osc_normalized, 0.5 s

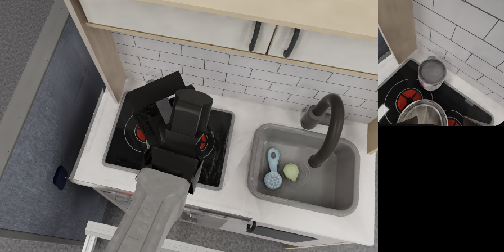R 405 11 156, 68 33 -65, 55 -82 15, 69. Camera 156 -70 816, 35 8 -93, 21 -98 0

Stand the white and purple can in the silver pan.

[0.092, 0.178, -0.060, 0.210, -0.177, -0.190, -1.00]
